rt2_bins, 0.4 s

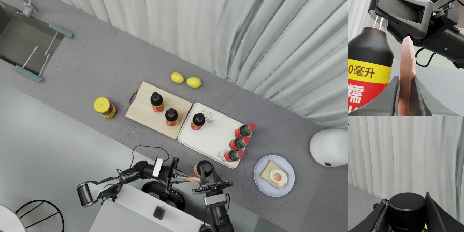R 284 -89 496, 79 61 4, 61 -79 0, 30. L 221 -45 395, 24 -86 46, -97 -19 16, 9. Camera 228 19 1418, 19 9 -98, 43 -90 0

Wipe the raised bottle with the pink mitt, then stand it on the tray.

0 145 116 99 127 133 112 255 129 175 125 106 152 142 255
